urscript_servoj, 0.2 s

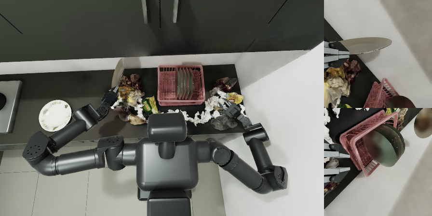R joints 67 -50 -41 -118 -24 -17 26, 334 -393 210, 80 49 -34, 59 -66 46, 22. L joints -39 106 -67 -140 57 6 22, 419 309 268, 87 -26 -42, -45 -77 -46, 2. Camera -28 18 1238, 30 -1 -95, -3 -100 0
servoj([1.1695, -0.8658, -0.7226, -2.0677, -0.4263, -0.2884, 0.4477]) # right
rq_move(203) # right
servoj([-0.6825, 1.8421, -1.1750, -2.4467, 0.9944, 0.1106, 0.3806]) # left
rq_move(251) # left

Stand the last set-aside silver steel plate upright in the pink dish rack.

servoj([-0.7702, 1.7088, -1.0350, -2.5002, 1.3083, 0.2656, 0.3648]) # left
rq_move(255) # left
